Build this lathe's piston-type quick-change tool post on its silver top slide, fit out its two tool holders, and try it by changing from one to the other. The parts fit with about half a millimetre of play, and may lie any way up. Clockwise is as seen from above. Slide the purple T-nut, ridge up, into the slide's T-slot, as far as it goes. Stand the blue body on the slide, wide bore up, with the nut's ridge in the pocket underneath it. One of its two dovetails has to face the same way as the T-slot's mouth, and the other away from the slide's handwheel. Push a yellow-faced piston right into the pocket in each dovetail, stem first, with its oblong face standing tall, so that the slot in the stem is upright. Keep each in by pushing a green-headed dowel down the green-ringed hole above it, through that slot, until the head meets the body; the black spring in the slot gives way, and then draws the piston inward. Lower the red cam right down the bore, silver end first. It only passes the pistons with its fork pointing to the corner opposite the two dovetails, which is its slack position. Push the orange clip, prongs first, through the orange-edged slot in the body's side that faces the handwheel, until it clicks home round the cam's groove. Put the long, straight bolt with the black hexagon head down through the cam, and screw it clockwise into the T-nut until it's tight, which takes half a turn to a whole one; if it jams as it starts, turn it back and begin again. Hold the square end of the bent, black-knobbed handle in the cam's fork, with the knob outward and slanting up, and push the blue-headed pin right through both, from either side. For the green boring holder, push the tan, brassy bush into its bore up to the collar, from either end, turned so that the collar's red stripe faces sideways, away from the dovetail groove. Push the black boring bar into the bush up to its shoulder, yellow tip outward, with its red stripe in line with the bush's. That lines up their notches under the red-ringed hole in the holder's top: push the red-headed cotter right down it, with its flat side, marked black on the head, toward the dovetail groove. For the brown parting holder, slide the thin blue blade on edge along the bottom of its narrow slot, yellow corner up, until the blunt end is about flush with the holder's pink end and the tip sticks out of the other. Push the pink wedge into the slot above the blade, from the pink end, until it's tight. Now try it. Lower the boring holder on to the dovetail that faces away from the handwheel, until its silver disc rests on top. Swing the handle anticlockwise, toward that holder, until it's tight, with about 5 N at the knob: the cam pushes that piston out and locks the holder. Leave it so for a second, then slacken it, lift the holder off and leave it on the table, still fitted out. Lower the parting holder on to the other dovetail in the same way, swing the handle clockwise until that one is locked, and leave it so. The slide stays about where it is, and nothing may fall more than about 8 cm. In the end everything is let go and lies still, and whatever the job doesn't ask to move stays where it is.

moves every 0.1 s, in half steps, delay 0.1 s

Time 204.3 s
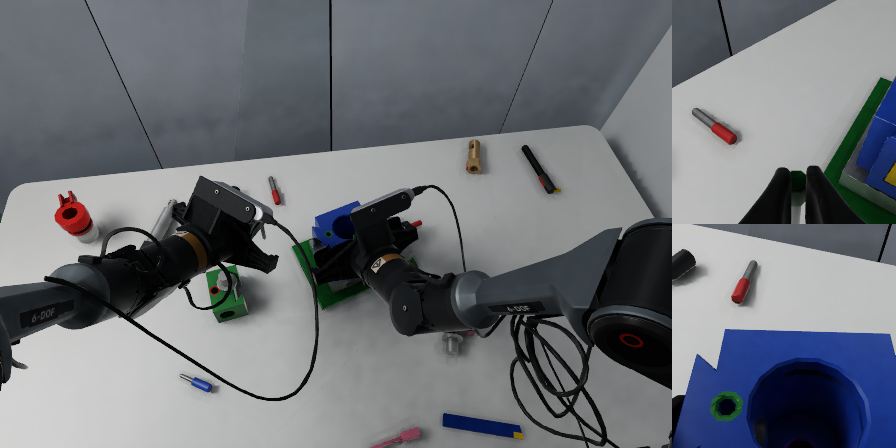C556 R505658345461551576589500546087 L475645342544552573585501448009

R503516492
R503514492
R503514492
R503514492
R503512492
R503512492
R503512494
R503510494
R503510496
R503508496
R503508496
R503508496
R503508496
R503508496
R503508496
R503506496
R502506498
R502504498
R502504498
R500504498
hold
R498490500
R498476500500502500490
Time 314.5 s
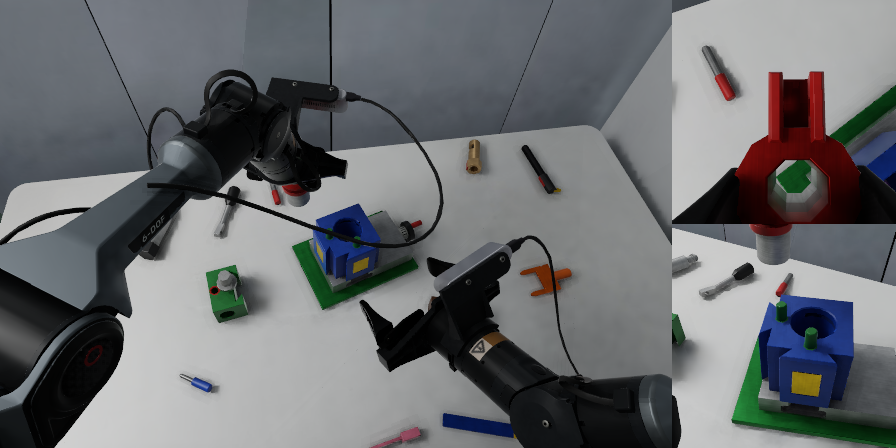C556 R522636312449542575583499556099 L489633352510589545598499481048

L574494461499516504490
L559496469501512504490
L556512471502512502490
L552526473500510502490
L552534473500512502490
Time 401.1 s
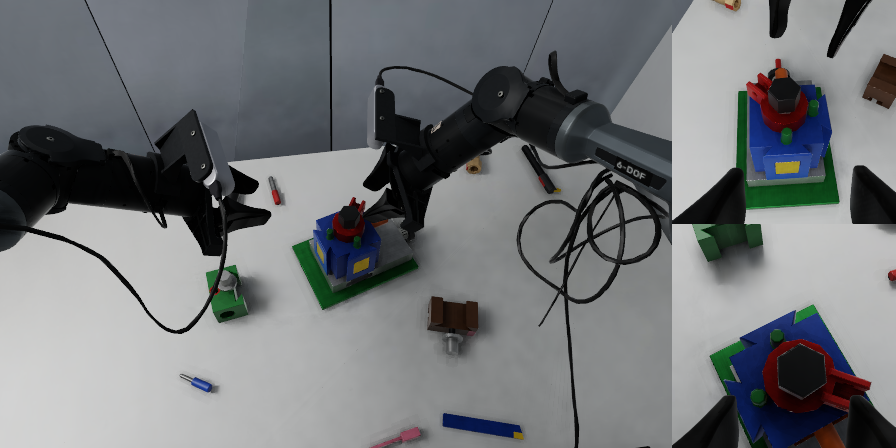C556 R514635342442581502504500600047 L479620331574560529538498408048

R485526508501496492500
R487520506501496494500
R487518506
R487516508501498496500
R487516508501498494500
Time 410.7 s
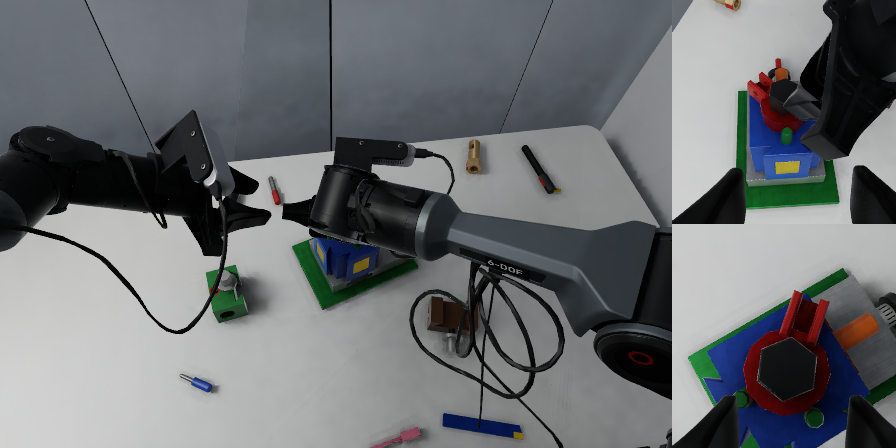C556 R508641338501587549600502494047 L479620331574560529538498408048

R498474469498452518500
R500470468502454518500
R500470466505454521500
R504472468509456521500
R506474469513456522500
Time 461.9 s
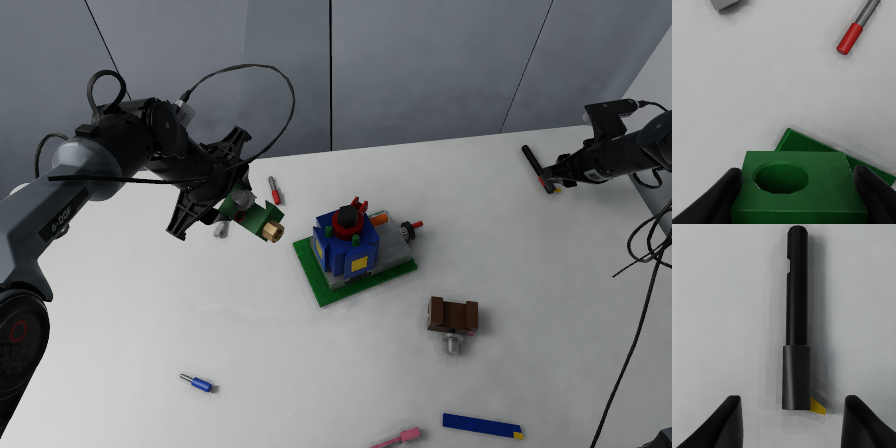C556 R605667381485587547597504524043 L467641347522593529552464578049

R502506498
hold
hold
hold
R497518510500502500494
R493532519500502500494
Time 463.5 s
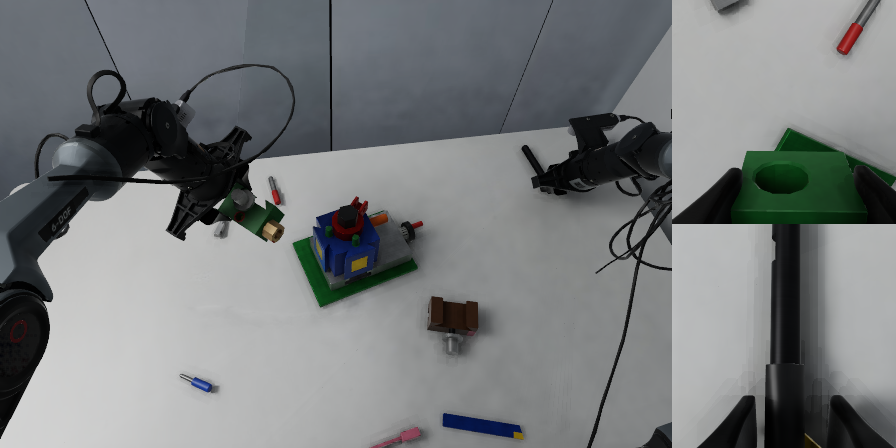C556 R605679385486589544597504523031 L467641347522593529552464578049

R492500513
R494498513
R494496511
R495496509504502499469
R495496509504502499469
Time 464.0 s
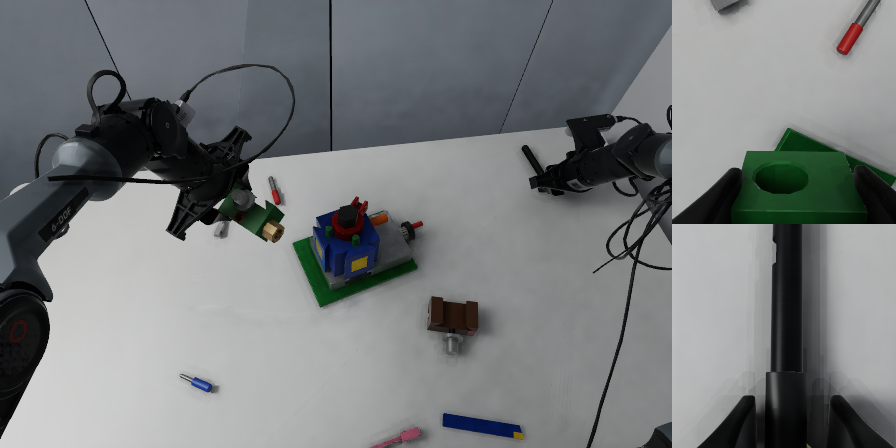C556 R604680385486589544597504523024 L467641347522593529552464578049

R495496509504502499484
R497496506504500499484
R499496504502500500484
hold
hold
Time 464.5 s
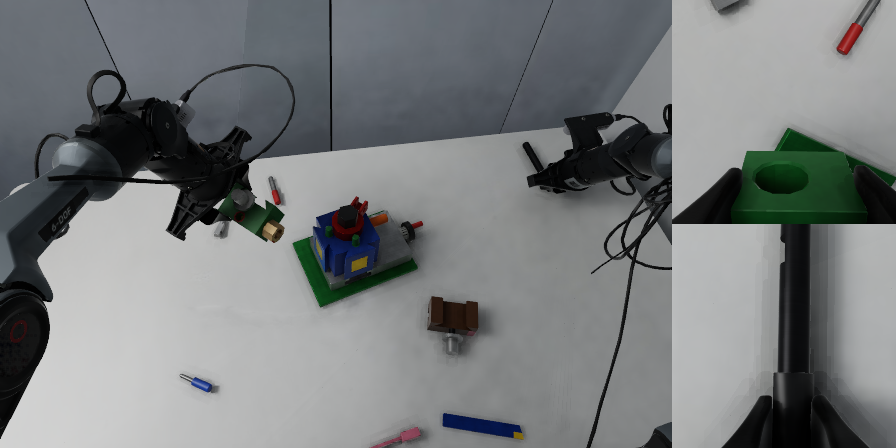C556 R604679387486588546597503523017 L467641347522593529552464578049

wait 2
R500490500
R500480500
R500460500
R500438498
R500446500
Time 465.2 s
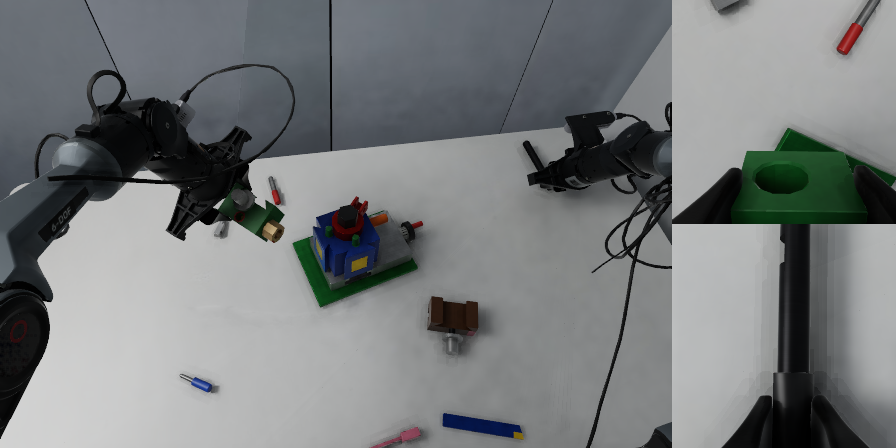C556 R604677387486588545597504522017 L467641347522593529552464578049

R500466500
R500486498
R499492496
R499492496
R499492496
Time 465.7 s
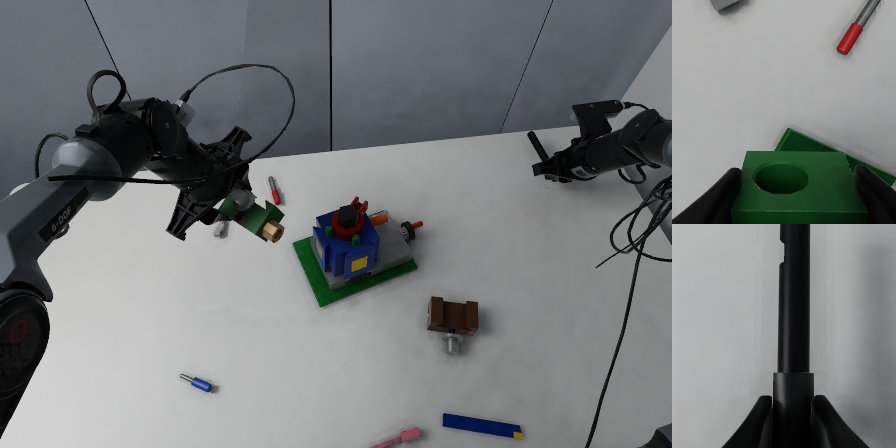C556 R604673387486588546597504522017 L467641347522593529552464578049

R500492498
R500494500
hold
hold
hold
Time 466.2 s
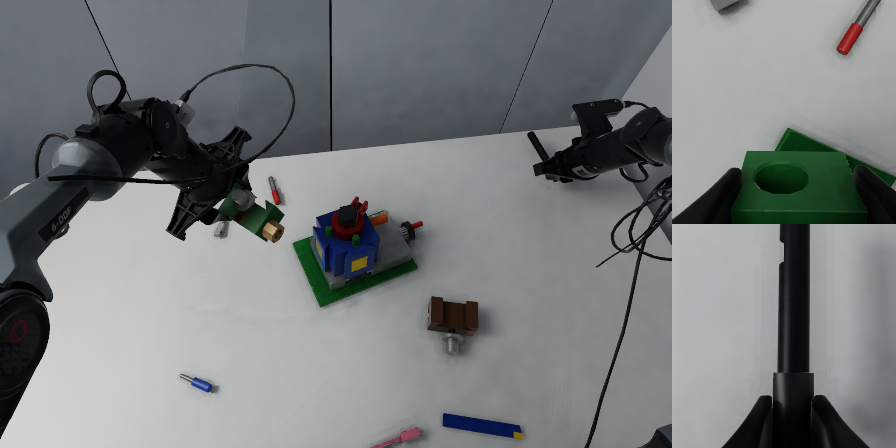C556 R604672387486588545597504523017 L467641347522593529552464578049

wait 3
R479480493500496500490 L504508482492496497490
R458460484500492500490 L508516467487490494490
R442446478500488500490 L512522453483486494490
R436448467498486500490 L514522443479482491490
R437456457496486499490 L516518442479480491490
R440462454494488497490 L518514440479482491490
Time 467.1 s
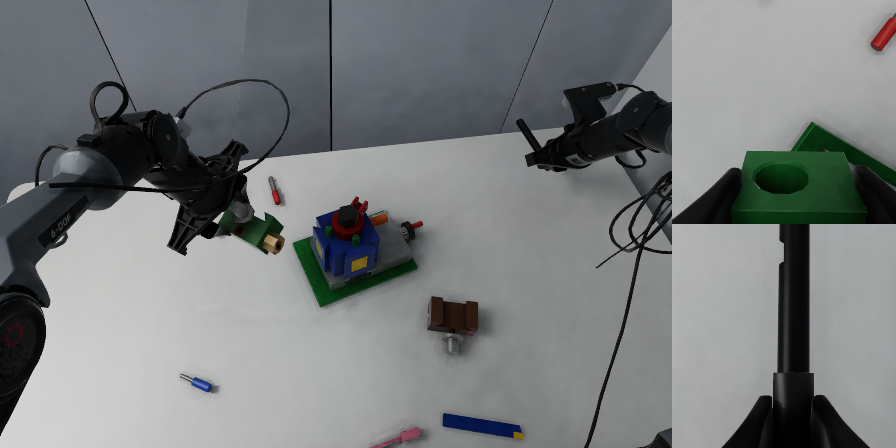C556 R595661384483587546596503529017 L466645341521595523545469584049

R440466448492486497490 L520514438477482493490
R441468444492486497490 L519516436477482493490
R443470442494486497490 L519516436477482493490
R443474440494486497490 L514510451483488494490
R444476436494486497490 L512504467488494496490
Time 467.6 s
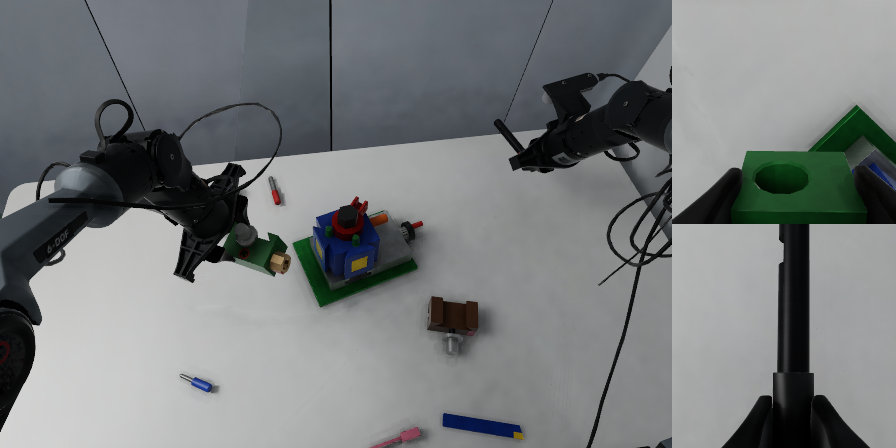C556 R582652375480588542592502539017 L468648332521597515534478592049

R446478434492486497490 L511500479492496497490
R446482432492486497490 L511498481492498497490
R447484430492486497490 L511498481494500497490
R449486429495486495490 L510498483494500497490
R451490425495484495490 L510498485
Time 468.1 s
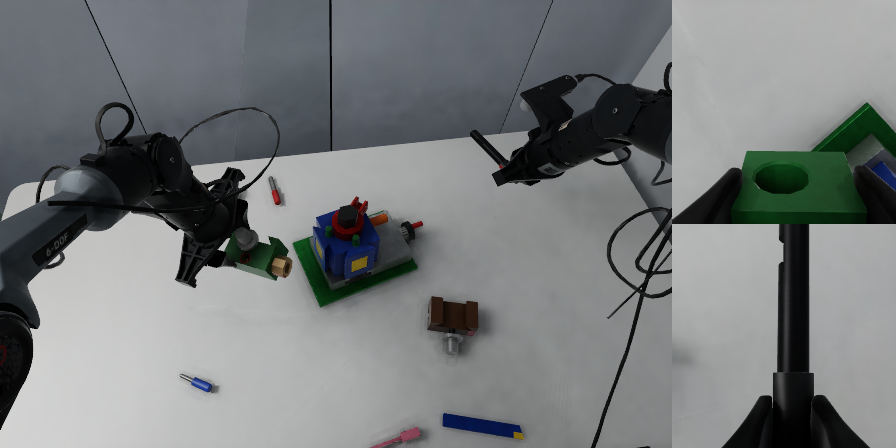C556 R571645363478590538588501548017 L468648331522597514532480593049

R454492423495484495490 L507500491
R455494425493484495490 L503500494
R456498424493482493490
R456500422493482491490
R458502420495480491490
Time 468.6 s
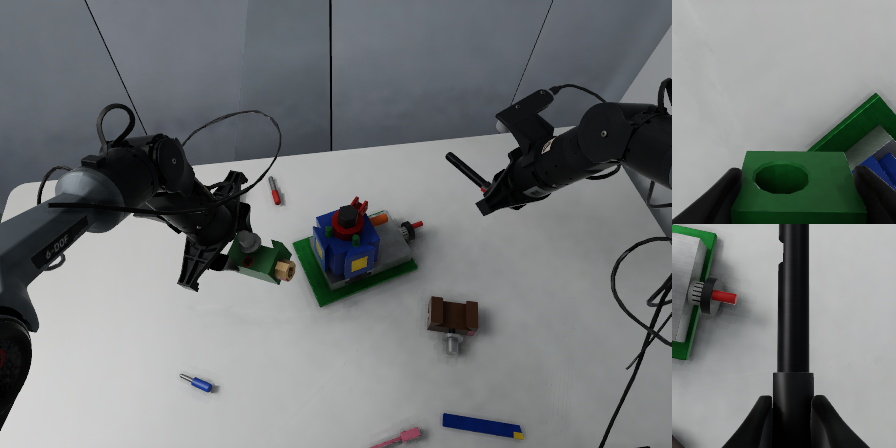C556 R560641348477591533581499559017 L469648329523597512531481593049

R458504420495480491490
R458506420495478491490
R458508422495478491490
R456510424495476489490
R453510425498476488490
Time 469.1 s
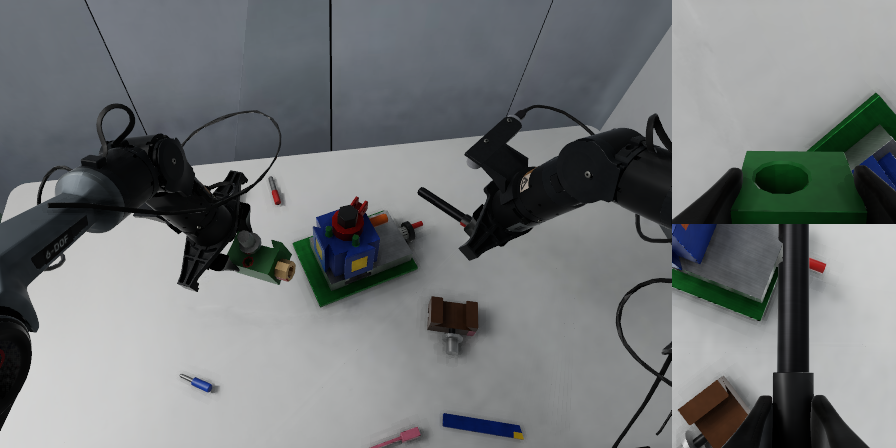C556 R550639333477593529570496571017 L469648329523597512531481593049

R453512427498474488490
R448512435500474488490
R441514440502472488490
R439514445502474488490
R433514455504476488490
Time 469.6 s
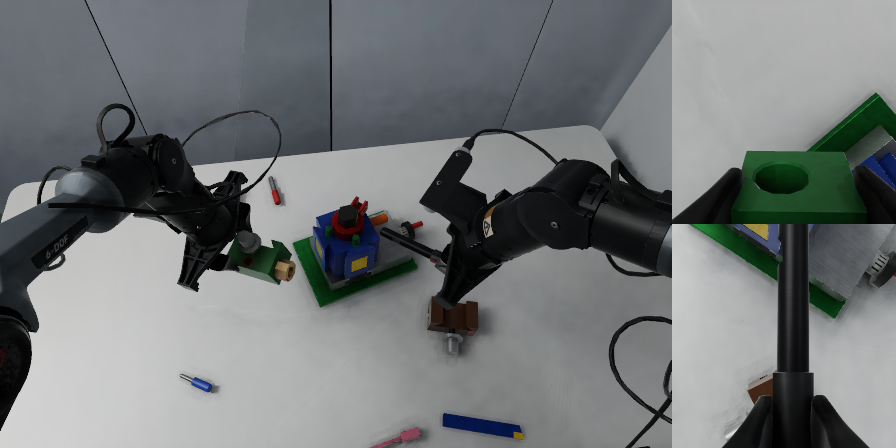C556 R538639319478594526554490583017 L469648329523597512531481593049

R428516462503476490490
R427516470503478490490
R450514481501486492490
R457514488501490494490
R463514491501492494490
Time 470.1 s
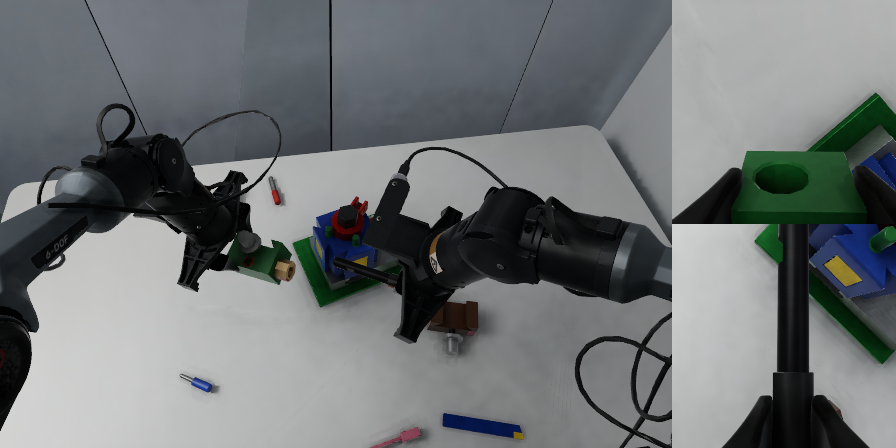C556 R524639312478594525540485590017 L469648329523597512531481593049

R463514493501492494490
R467514492501494494490
R473516492501494496490
R478516495501496496490
R482514498
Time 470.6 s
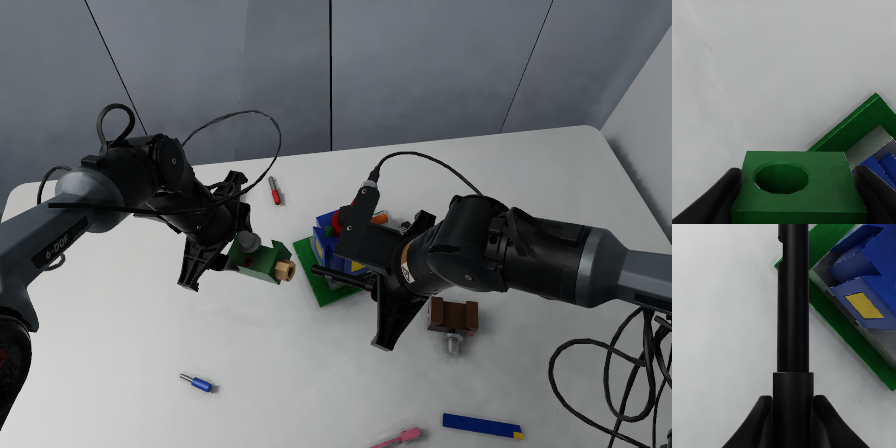C556 R518640310478594526535483592017 L469648329523597512531481593049

R482514498501496496490
R482514498
R488514498
R492514501
R494514503
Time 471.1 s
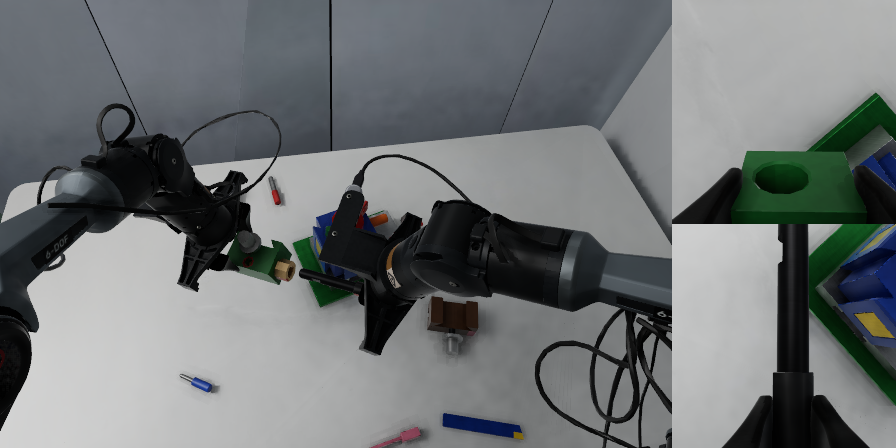C556 R514640310477594526533482593017 L469648329523597512531481593049

R496516501
R498516502
R500514500
R502514502
R502514502
R502514502
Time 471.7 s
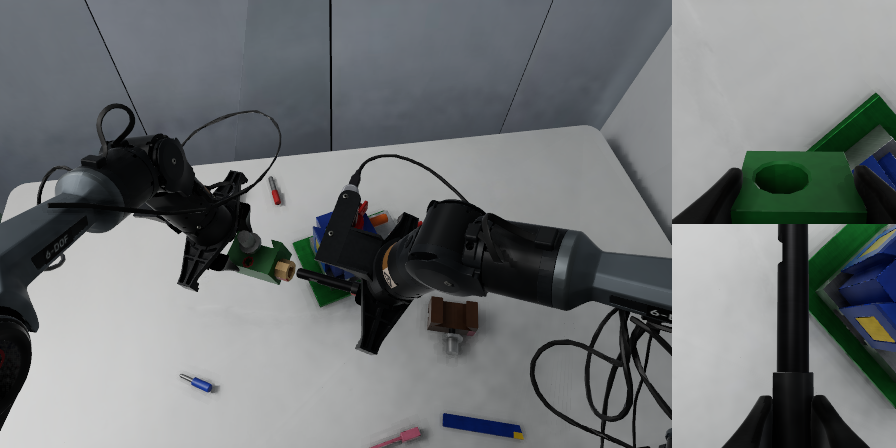C556 R513640310478594526533482593017 L469648329523597512531481593049

R502512502
R500506500
hold
hold
hold
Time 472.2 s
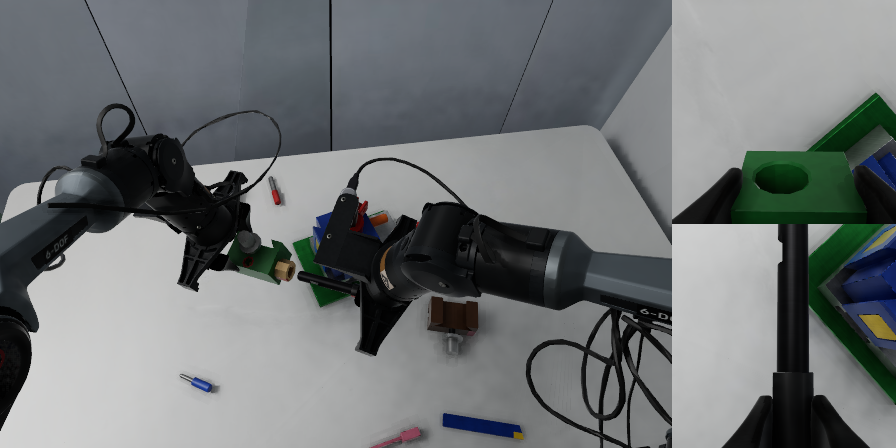C556 R513642310479594526533482593017 L469648329523597512531481593049

hold
R498500502
R496500501
R496500503
R496500503
R496500503
R496500503
R496500501
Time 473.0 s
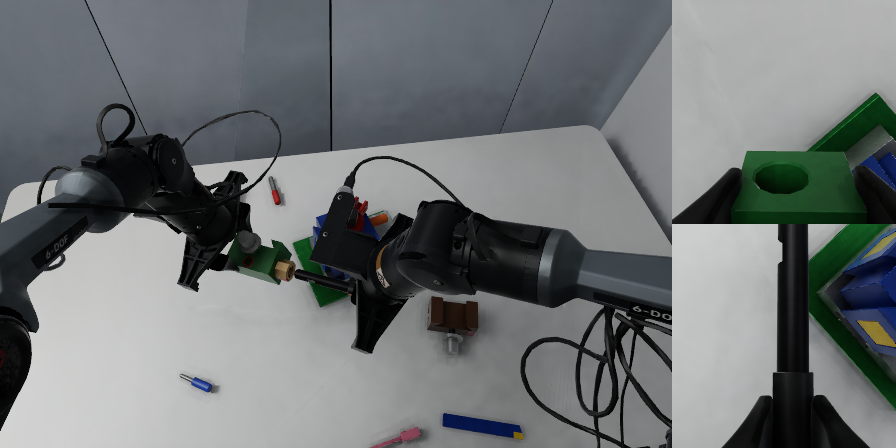C556 R512642311479594526533482593017 L469648329523597512531481593049

hold
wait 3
R498500500
R496500501
R494500501
R494500501
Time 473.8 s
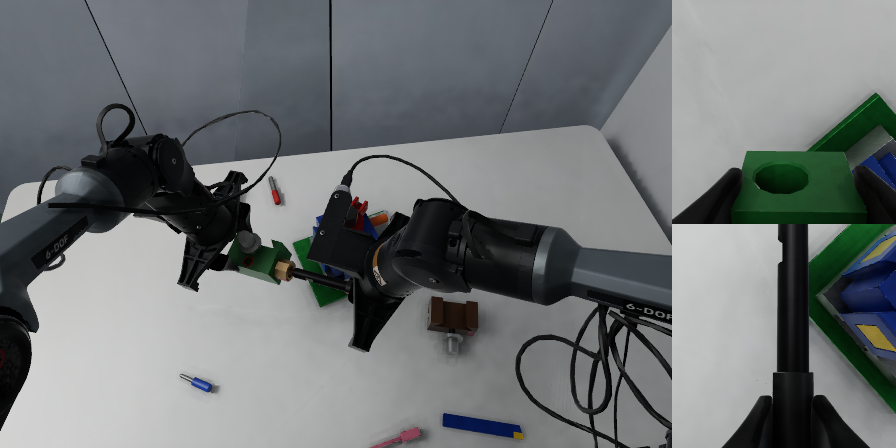C556 R511642311479594526533482593017 L469648329523597512531481593049

R494500501
R492500503
R492502503
R492502501
R492502501
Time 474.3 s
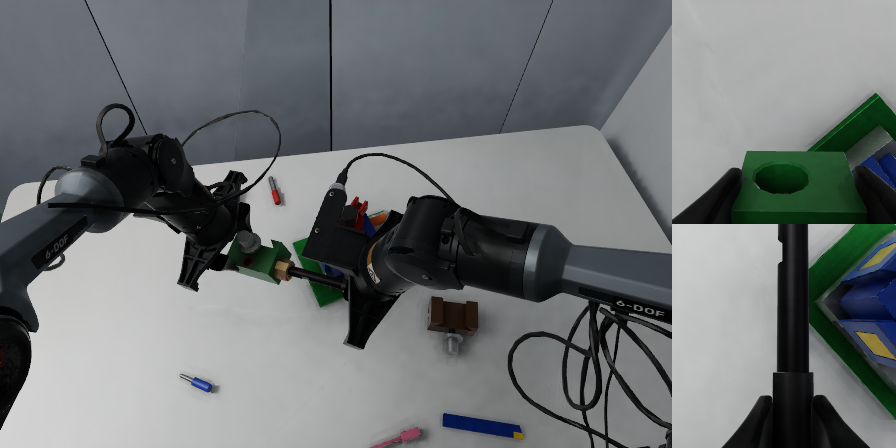C556 R510642312479594526533482593017 L469648329523597512531481593049

R492502503
R494502503
R498502502
hold
hold
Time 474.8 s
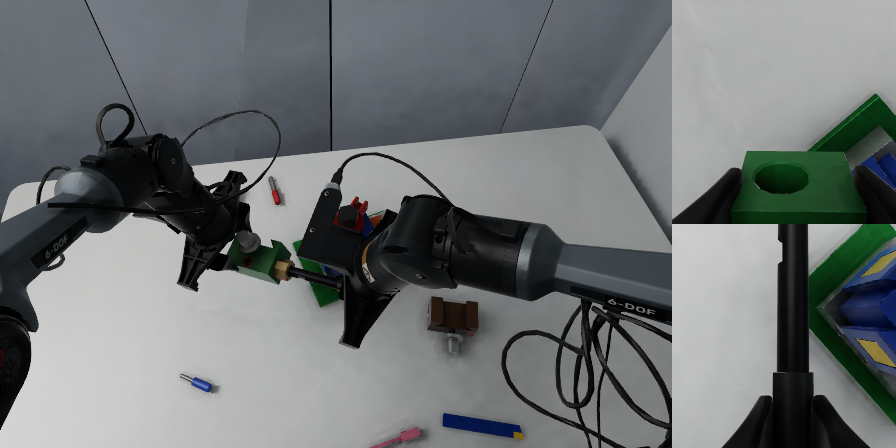C556 R509642312479594526533482593017 L469648329523597512531481593049

hold
R496504501500500500509
R492504503
R481504508
R474506511
R481504508
R483504506
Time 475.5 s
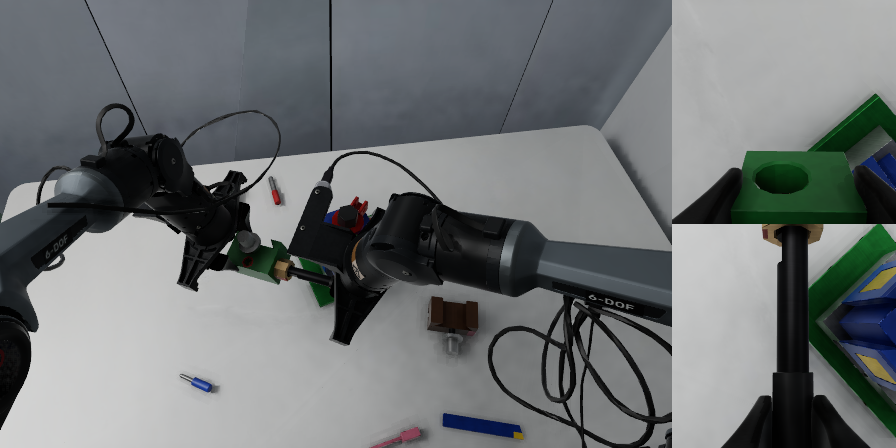C556 R506643314479594526533482593017 L469648329523597512531481593049

R485502506
R483502506
R490502503
R490502503
R489502505
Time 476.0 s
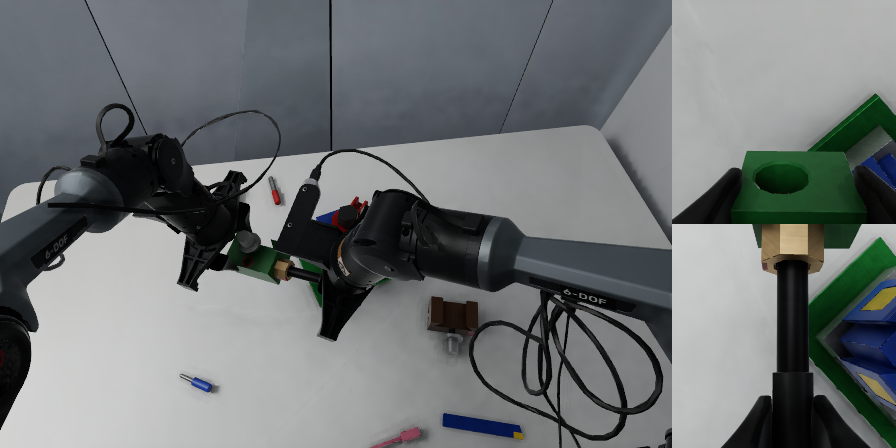C556 R503643315479594526533482593017 L469648329523597512531481593049

R485502506
R487502504
R492502503
hold
hold
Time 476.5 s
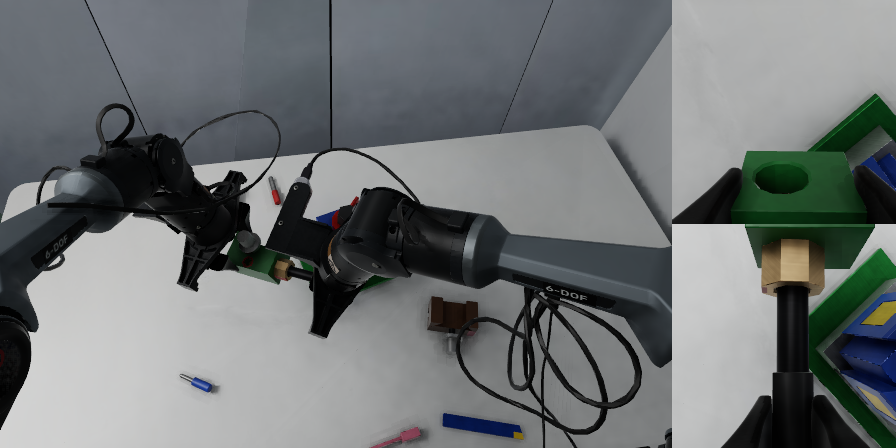C556 R500644316479594526533482593017 L469648329523597512531481593049

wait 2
R496500501
R492502503
R485502506
R479504509
R474504511
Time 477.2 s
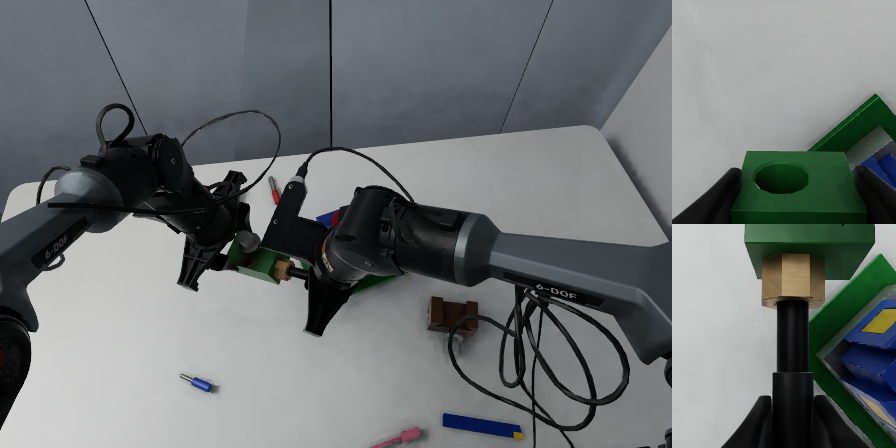C556 R498644316479594526533482593017 L469648329523597512531481593049

R472504510
R475502509
R479502509
R483502506
R487500504
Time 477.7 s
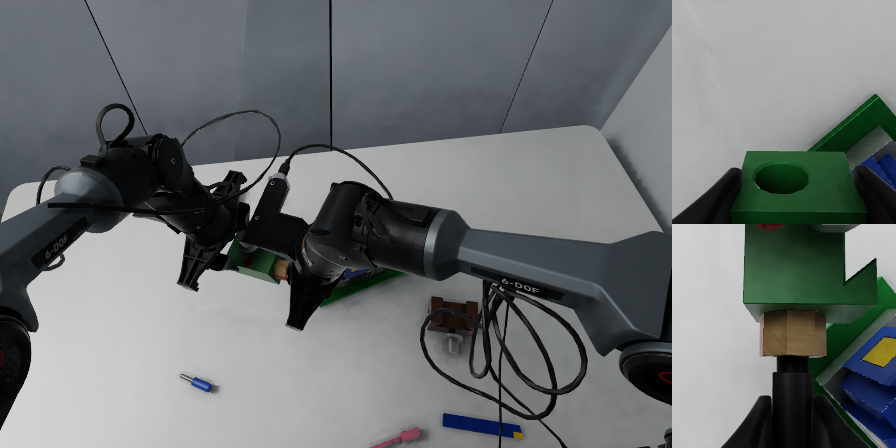C556 R493645318479594526533482593017 L469648329523597512531481593049

R489500505
R492500503
R494500503
R490498503
R487498504501500504500
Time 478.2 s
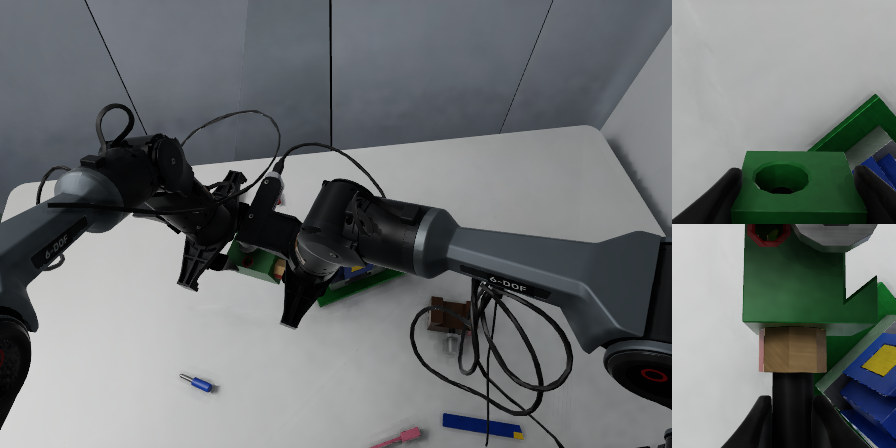C556 R492645319480595526533482593017 L469648329523597512531481593049

R485496504503500506500
R483496506503500508500
R485496506503500508500
R485496506503498506500
R485496506503498506500
R485496506503498506500
R485496506503498508500
R485496506503498506500
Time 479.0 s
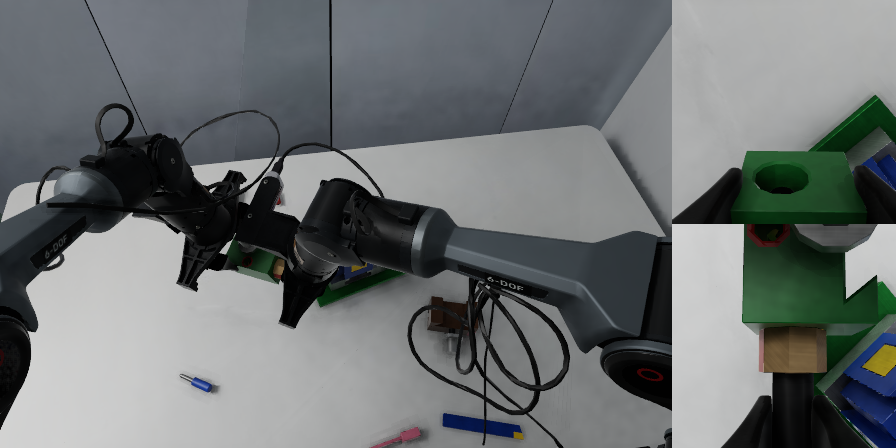C556 R492645319480595526533482593017 L469648330523597512531481593049

R487496504503498506500
R490494503 L506500499
R492494503 L506500499
R494494503 L506500499
R494494503 L506500499
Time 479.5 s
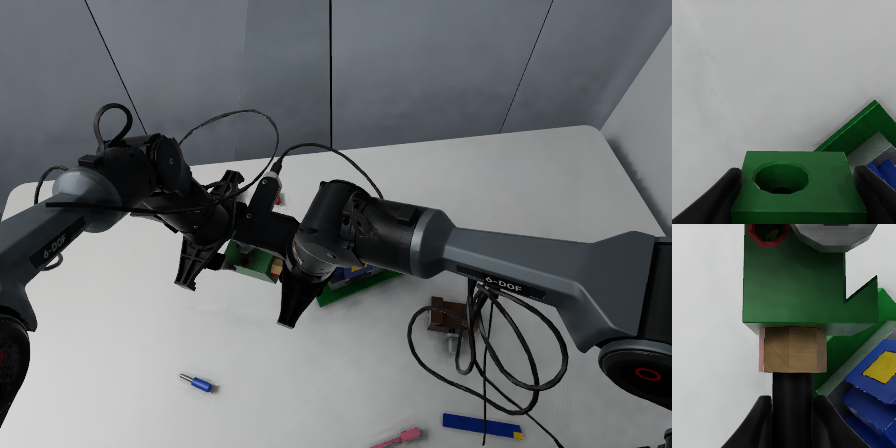C556 R491646319479594526533482593017 L468648330522597512531481593049

R494494501 L506500497
R494494501 L508500497
R496494501 L506500497
R496496501 L506500497
R496496501 L506500499
R496494501 L506500497
R496494499 L506500497
R496496499 L506500497
R496494499 L506500497
R496496499 L506500497
R496496499 L506500497
R500498500500500500490 L506500497
R502502498 L506500497
R502502498500500498514 L506500497
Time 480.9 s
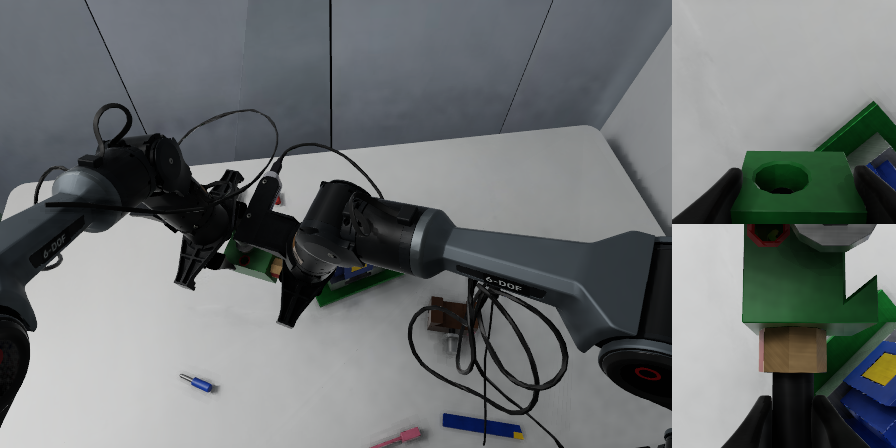C556 R491646320479594526533482593017 L468648330522597513531481593049

R502502498500500500513 L506500497
R504502499498500498509 L504500497
R509506495 L496500499
R509506495 L496500501
R509506495 L496500499
R511494493 L496500499
R513484492
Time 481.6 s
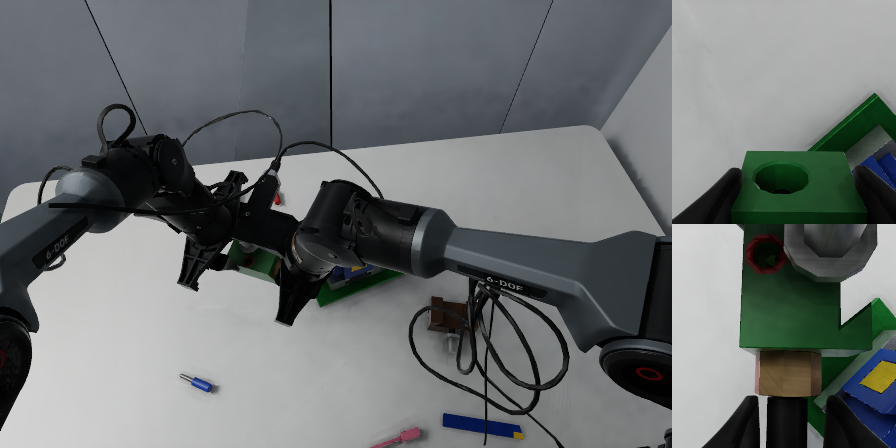C556 R490645320477594527533481593028 L469648330523597512532481593049

R516466484 L496500501
R521446479 L496500501
R519454480 L494502503
R520474483 L489500507
R526500483495502489500 L485502508
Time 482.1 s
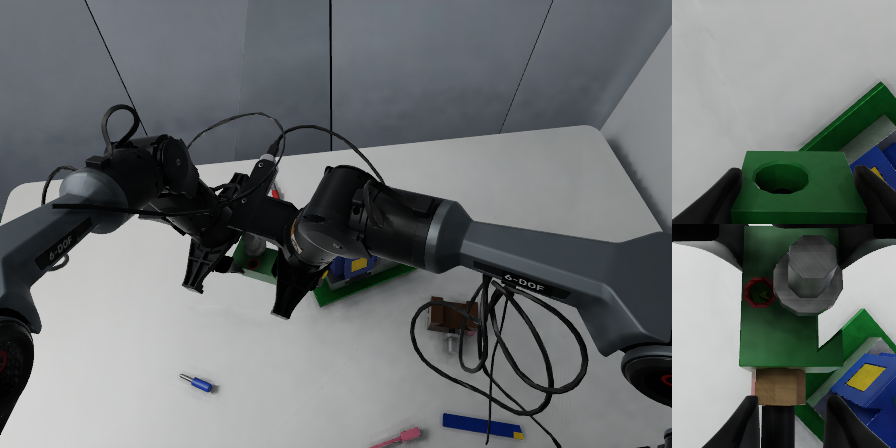C556 R489637320474592529533480592028 L471648328524597510532482593049

R528512484494502487500 L485502508
R528512484494502487500 L487500506
R526510487493502489500 L489500507
R519510490495502491500 L491502505
R511506493 L494500503
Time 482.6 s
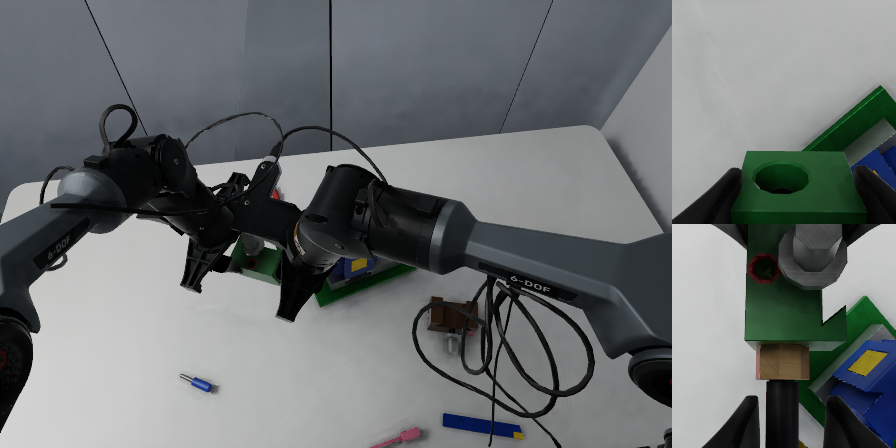C556 R491637318477593528533481592028 L470648329524597511531482593049

R504504497 L497500504
hold
hold
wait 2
R517476508501506508500 L496508503501508504490
R536454515500512512500 L491516507503518508490
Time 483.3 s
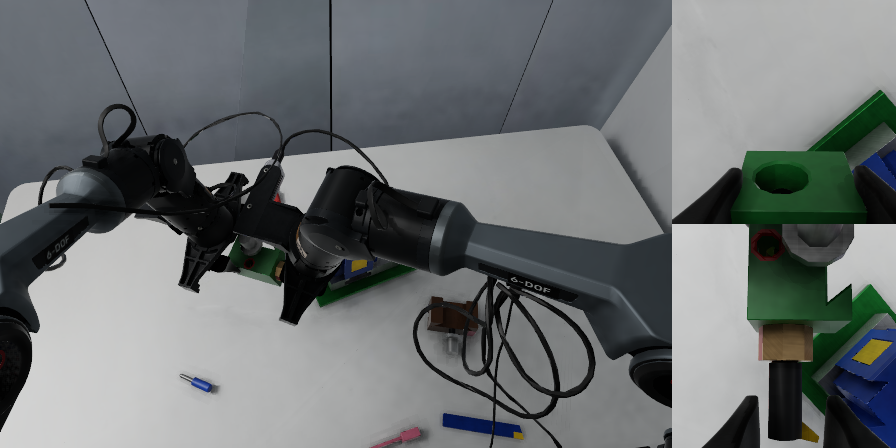C556 R493638317479594527533481593028 L470648329523597511532482593049

R548438520502518518500 L489522509503524510490
R553432527503520521500 L489526511502528512490
R555432525503520523500 L487526510502528512490
R553436523503520523500 L487524510502528512490
R556436518503520523500 L487524508502528512490
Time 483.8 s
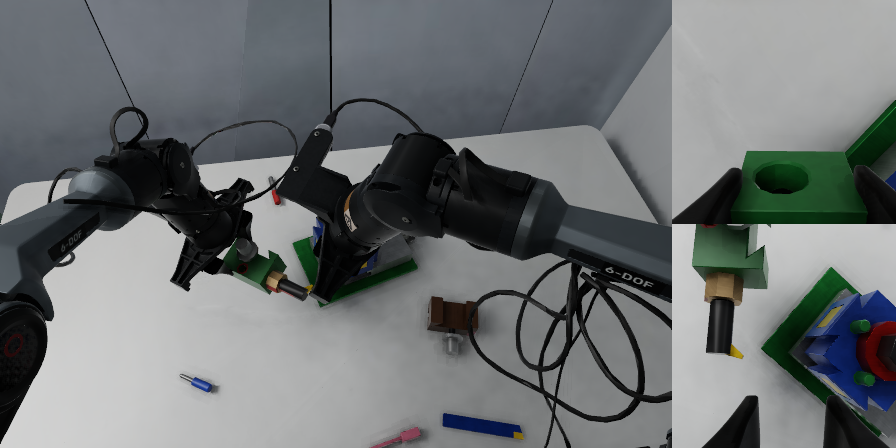C556 R503626320472591530545485588028 L467652330518598509547484587049

R558438516503522523500 L489524509500528512490
R559440514505520523500 L489524509501528510490
R561442512505522523500 L489524509501530510490
R563442508505522523500 L487526506501530510490
R564444506505522523500 L487526508501530510490
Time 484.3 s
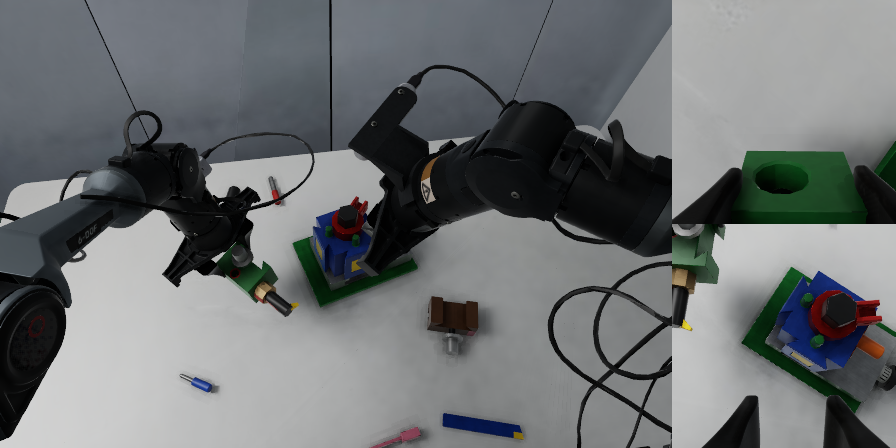C556 R516613321465587536559490580028 L465657331513599506563487576049

R566446503507522523500 L487526508499528510490
R564450500507520523500 L487524506499528510490
R561456500507520523500 L487522506499526510490
R542466502506514519500 L490516503499520508490
R522480505505508511500 L485522504499526510490
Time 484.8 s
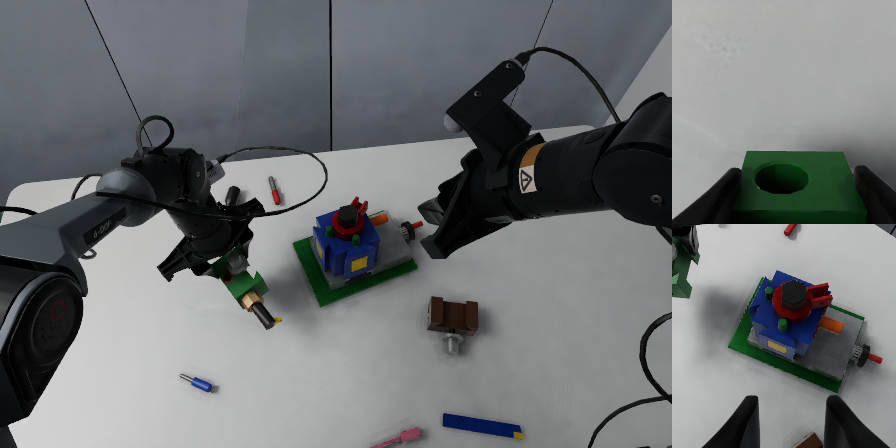C556 R530603319459580544570497571028 L462662332508600504577491563049

R505490509503504506500 L483528504498532512490
R499494510 L487522504499526510490
R499496510 L487524504497526508490
R497496510 L489522505497526508490
R497494510 L488522502497528508490
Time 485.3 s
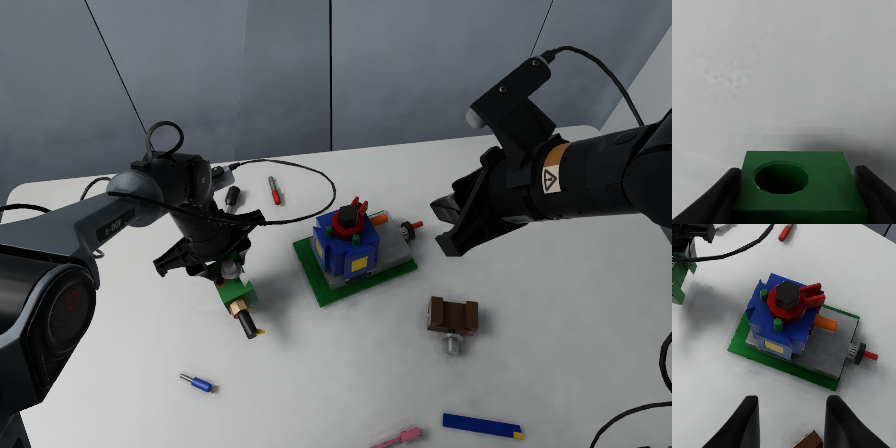C556 R532602319458579545572499569028 L460666332503600502587496550049

R497496510 L490516501497520506490
R499498506 L494514501497510504490
R499500504 L496516501
L498518500
L498520500
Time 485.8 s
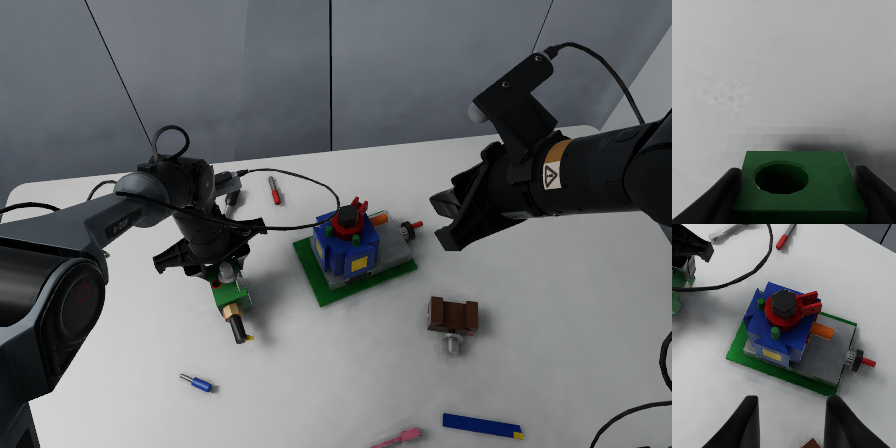C556 R532601320457577546573499569028 L459669333501600501591499541049

L498518498
L497514496
L497510494
L497508492
L497508492
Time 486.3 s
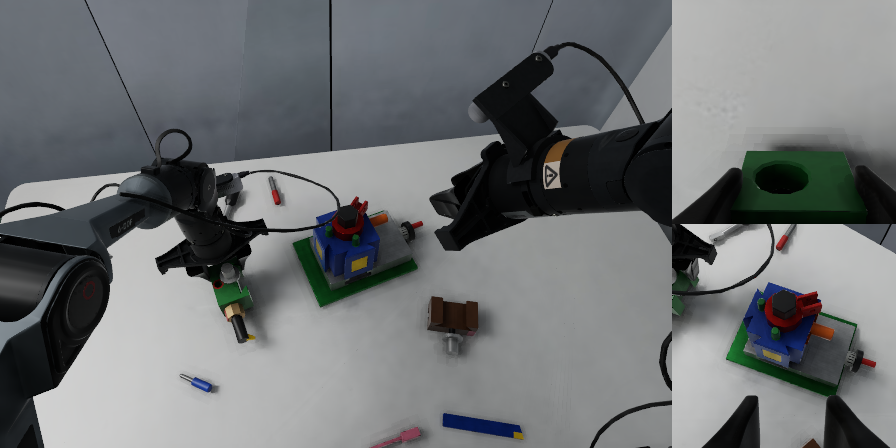C556 R532601320457577546573499569028 L459671334501600502591498541049

L497508492
L497506494
L499504494
L499502496
hold
hold
